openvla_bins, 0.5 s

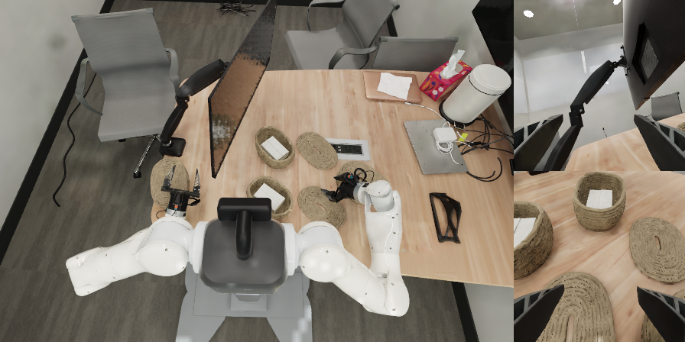R 308 60 1188, -50 -14 85, 71 -63 32, 79. L -281 -3 1122, 21 -97 10, 96 22 19, 79. Camera 1204, 1 -46 -89

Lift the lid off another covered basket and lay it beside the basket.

185 130 127 127 123 120 254 128 128 128 128 128 128 255
